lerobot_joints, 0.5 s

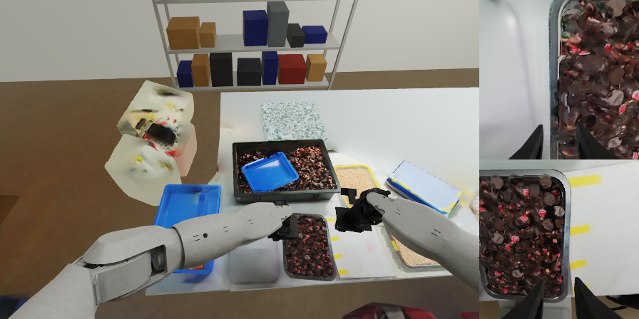R joints -24 -53 52 97 -115 -43 -54, 515 -275 160, 17 8 -98, -8 -99 -10, 26. L joints 47 17 -88 -72 122 25 -49, 523 -96 74, 12 -22 -97, -7 -98 21, 28. Torso joints -156. Base. Camera 158 61 915, 66 1 -75, 0 -100 -1
{"right_j1.pos": -24.3, "right_j2.pos": -53.1, "right_j3.pos": 51.6, "right_j4.pos": 96.7, "right_j5.pos": -114.6, "right_j6.pos": -43.2, "right_j7.pos": -54.1, "right_grip.pos": 29, "left_j1.pos": 47.4, "left_j2.pos": 17.5, "left_j3.pos": -88.5, "left_j4.pos": -71.8, "left_j5.pos": 122.3, "left_j6.pos": 25.2, "left_j7.pos": -49.0, "left_grip.pos": 31, "t1.pos": -156.0, "forward.pos": 0.0, "left.pos": 0.0, "turn_left.pos": 0.0}

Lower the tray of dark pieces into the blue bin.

{"right_j1.pos": -25.1, "right_j2.pos": -53.1, "right_j3.pos": 54.8, "right_j4.pos": 93.8, "right_j5.pos": -111.7, "right_j6.pos": -41.4, "right_j7.pos": -49.9, "right_grip.pos": 31, "left_j1.pos": 47.4, "left_j2.pos": 17.4, "left_j3.pos": -88.5, "left_j4.pos": -71.5, "left_j5.pos": 122.1, "left_j6.pos": 25.2, "left_j7.pos": -48.6, "left_grip.pos": 33, "t1.pos": -156.0, "forward.pos": 0.0, "left.pos": 0.0, "turn_left.pos": 0.0}
